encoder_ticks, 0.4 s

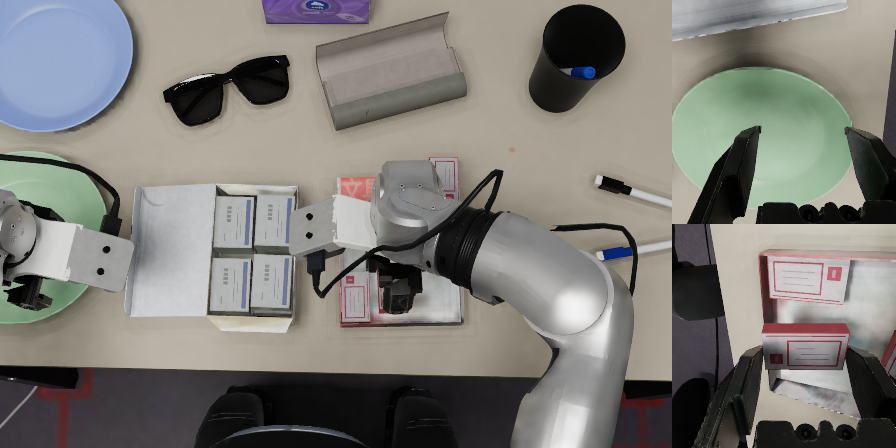R joints -98 -33 97 11 43 52 65, 247 -66 48, -26 -2 -96, 96 4 -26, 52. L joints -97 91 -102 -1 -14 5 -71, 247 272 79, -1 0 -100, -99 17 1, 57. Camera 94 -10 905, 24 1 -97, 3 -100 0
930,1668,3153,2172,2541,2639,2784,52,949,3081,885,2037,1884,2107,1236,57

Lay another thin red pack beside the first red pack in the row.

932,1671,3154,2178,2537,2632,2779,38,949,3081,885,2037,1884,2107,1236,57
